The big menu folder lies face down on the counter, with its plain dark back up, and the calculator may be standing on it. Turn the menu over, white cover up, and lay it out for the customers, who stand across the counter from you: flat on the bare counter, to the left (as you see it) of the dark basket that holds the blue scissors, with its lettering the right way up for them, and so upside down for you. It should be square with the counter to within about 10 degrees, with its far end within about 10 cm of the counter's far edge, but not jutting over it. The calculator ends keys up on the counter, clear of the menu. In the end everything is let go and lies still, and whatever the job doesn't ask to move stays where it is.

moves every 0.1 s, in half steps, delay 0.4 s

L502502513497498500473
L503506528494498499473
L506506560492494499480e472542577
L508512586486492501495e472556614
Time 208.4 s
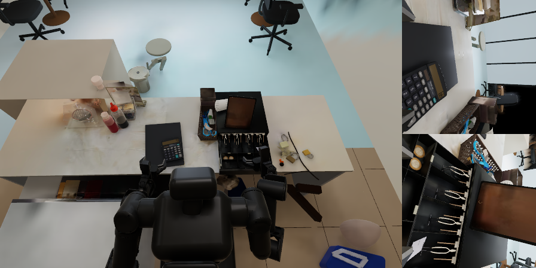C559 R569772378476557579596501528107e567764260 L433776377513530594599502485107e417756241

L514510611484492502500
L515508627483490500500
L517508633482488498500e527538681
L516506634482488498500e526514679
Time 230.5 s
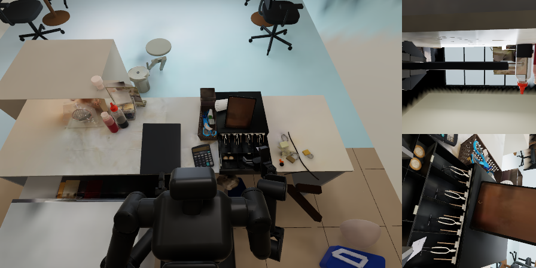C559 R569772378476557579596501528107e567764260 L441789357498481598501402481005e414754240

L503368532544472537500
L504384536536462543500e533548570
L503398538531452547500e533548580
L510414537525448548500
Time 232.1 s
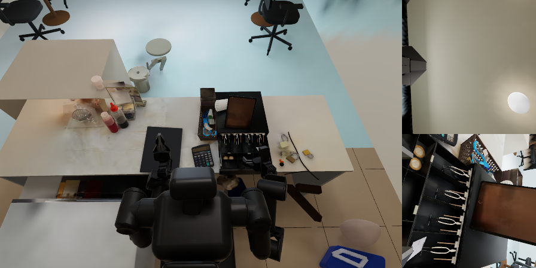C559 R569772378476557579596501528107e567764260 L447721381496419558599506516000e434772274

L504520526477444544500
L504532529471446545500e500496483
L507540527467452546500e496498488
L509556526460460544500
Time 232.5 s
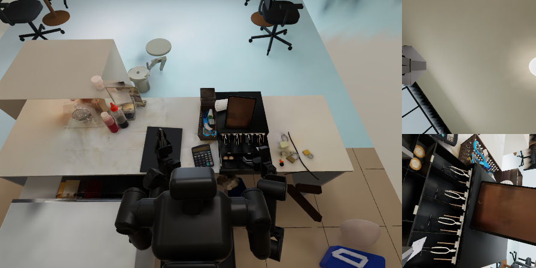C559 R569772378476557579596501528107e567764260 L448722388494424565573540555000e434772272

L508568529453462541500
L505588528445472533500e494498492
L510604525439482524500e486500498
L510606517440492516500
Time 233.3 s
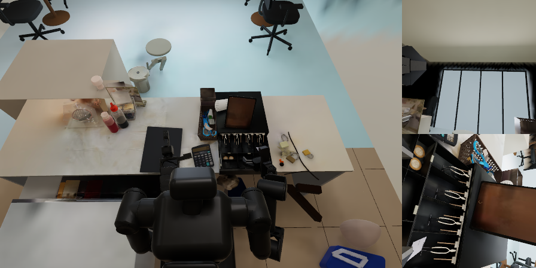C559 R569772378476557579596501528107e567764260 L450750401487474596500596527000e436771267

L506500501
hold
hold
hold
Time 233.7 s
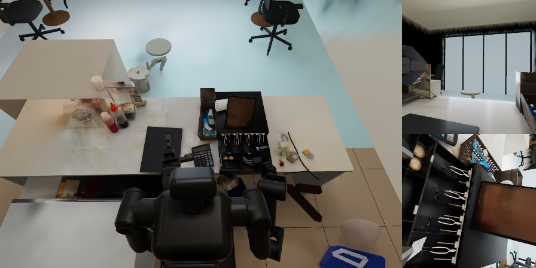C559 R569772378476557579596501528107e567764260 L450764403484500599500600500000e434771268

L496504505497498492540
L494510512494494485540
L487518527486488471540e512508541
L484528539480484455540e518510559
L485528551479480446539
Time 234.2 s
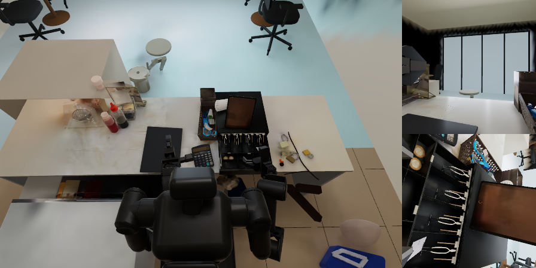C559 R569772378476557579596501528107e567764260 L451764403485500599501600500004e432771270

L482534557473476438526
L477534561473476435511e503498616
L480528564476476436500e492490622
L478528562474476437500
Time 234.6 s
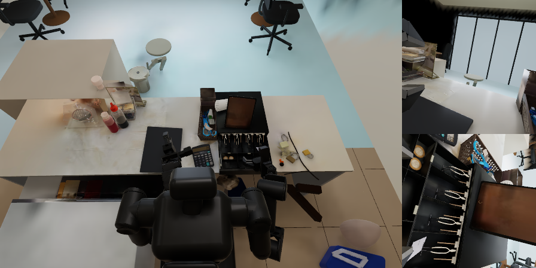C559 R569772378476557579596501528107e567764260 L448770409478517596527596489061e435772278

L476528562474474437500
L473528562474474437500
L468528562473474438500
L469524557475476444500
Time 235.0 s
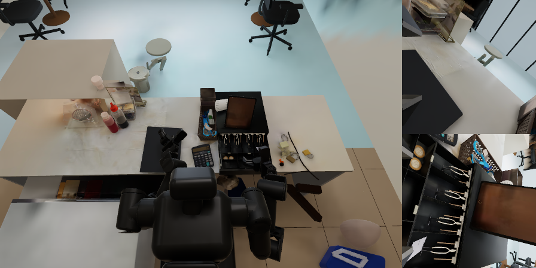C559 R569772378476557579596501528107e567764260 L445779418477545586566572480079e438772297

L472520550479478451500
L479514535485484466500
L481510521490488480500
L491504509496494491500
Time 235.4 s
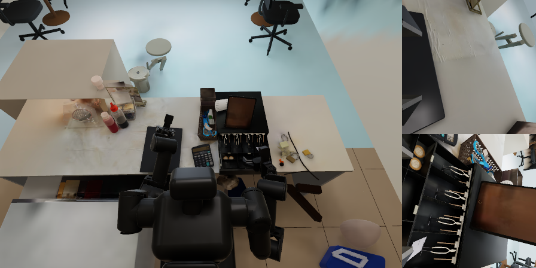C559 R569772378476557579596501528107e567764260 L441789431494572569596524483079e437764320

L494502502
hold
hold
hold
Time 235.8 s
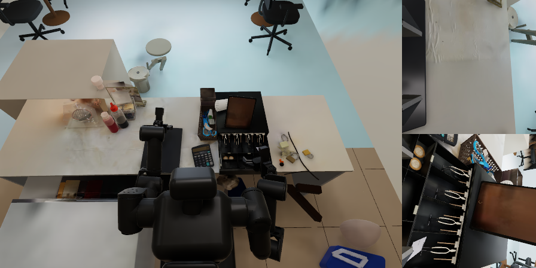C559 R569772378476557579596501528107e567764260 L438791437504579562600501492079e435758330

hold
L500504510
L502508520
L503516542499500498500
L505524558
L503530559497500500500
L504534554e485454548
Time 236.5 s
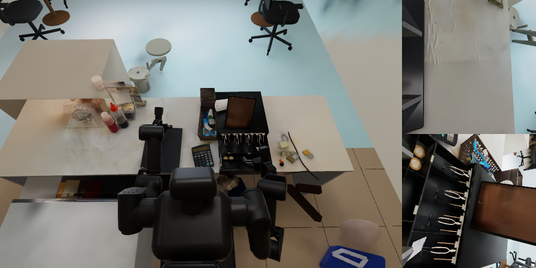C559 R569772378476557579596501528107e567764260 L438792439504579562600500493079e435757331

L504536536e482466533
L494538519
L497532500
L499524488
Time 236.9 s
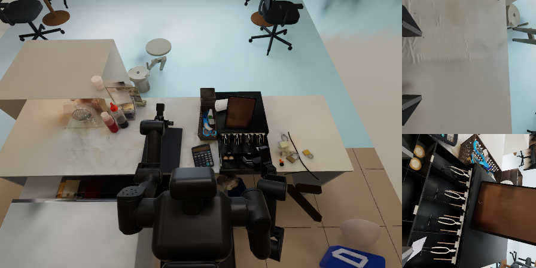C559 R569772378476557579596501528107e567764260 L439798450505579561600499492079e435751338

L499516471e476522478
L498508457e468532466
L491506443
L496504436
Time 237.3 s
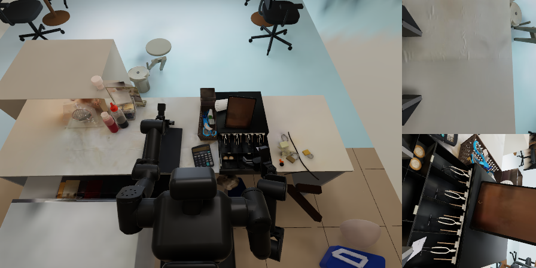C559 R569772378476557579596501528107e567764260 L439803454505579561600499493079e433748341

L494508430
L493508429
L495508442e471524457
L496506456e468514469
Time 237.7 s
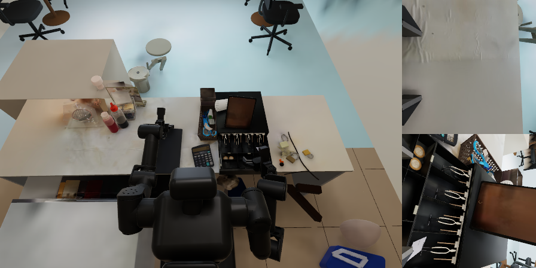C559 R569772378476557579596501528107e567764260 L438804445505579561600500492079e428755334

L491490474
L499478486
L499450488513500498500
L501428487525498497500e476518456
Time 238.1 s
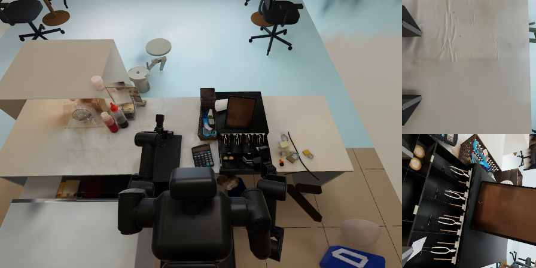C559 R569772378476557579596501528107e567764260 L438805433505579561600499493079e425762324

L495434452531492488500e472534409
L492442424534488478500
L491472385527482466500
L492490363522478455500
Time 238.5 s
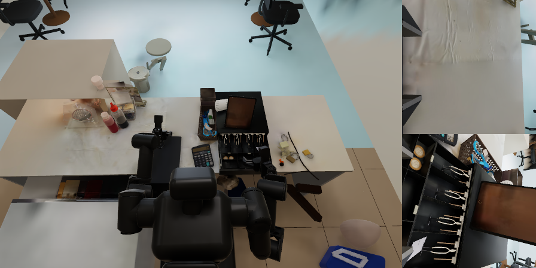C559 R569772378476557579596501528107e567764260 L437797430506575565600499493079e422764318

L487504349516476451500e521500290
L486506347514476451500e518468285
L485512343512476452500
L489510345514476451500
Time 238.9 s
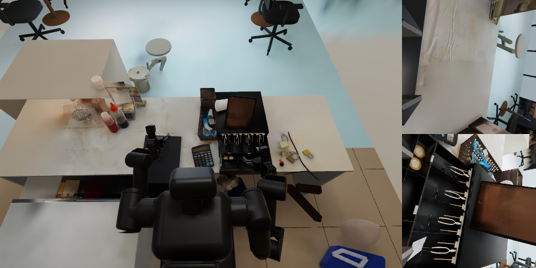C559 R569772378476557579596501528107e567764260 L437785414511556582598480500079e422770292

L491510344512474452500e520382320
L491510344511476450500e498364346
L500514342511480450500
L496514345509478451500
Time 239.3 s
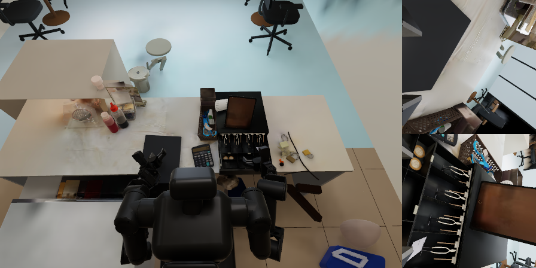C559 R569772378476557579596501528107e567764260 L435783389515541590585448509079e428766256

L498528364510480449500e496394439
L499540382511482447500e487432468
L503564422514488448500
L504582455515494449500
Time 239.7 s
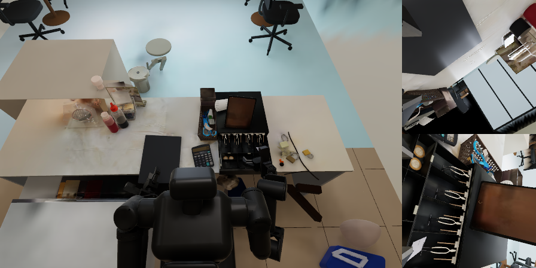C559 R569772378476557579596501528107e567764260 L433782355509521597554417512079e432740223

L503580488513498463500e460558534
L502572503508498474500e454560538
L507548510505502486500
L507528510
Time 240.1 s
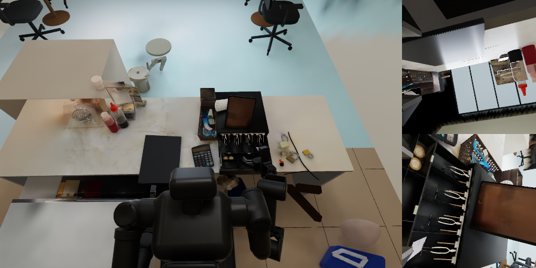C559 R569772378476557579596501528107e567764260 L432791335503507600516401506079e430729217

L504510505
L504502502e480504507
Le479502505
L506498501
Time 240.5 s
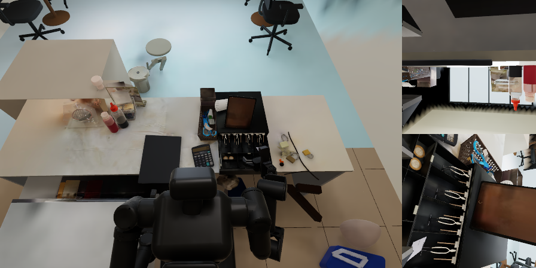C559 R569772378476557579596501528107e567764260 L432803335503501600500400501079e424738223

L503498498
L502498499
hold
hold
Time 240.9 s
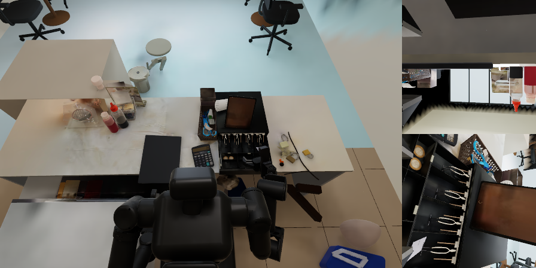C559 R569772378476557579596501528107e567764260 L432804335503501600500400501079e422740224

L503500510502500499468
L504500519502500499468
L505500541500500500478
L504500556500500500494e466534535
L505496568e458540545
L513496569
